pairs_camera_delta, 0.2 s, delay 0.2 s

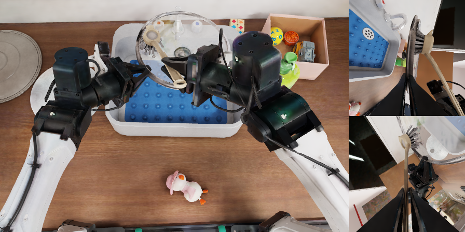R -13 -100 561, -83 -34 44, -6 84 54, 14. L -67 -105 667, 72 -42 55, 30 -52 -80, 6. Camera 894, 1 -36 -93

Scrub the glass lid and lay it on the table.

R: position x=-1 y=+4 z=-2 rotation rx=-0.9 ry=-0.6 rz=-0.2 grip=-14 | L: position x=-1 y=-2 z=+1 rotation rx=+0.1 ry=-0.7 rz=-0.8 grip=-6
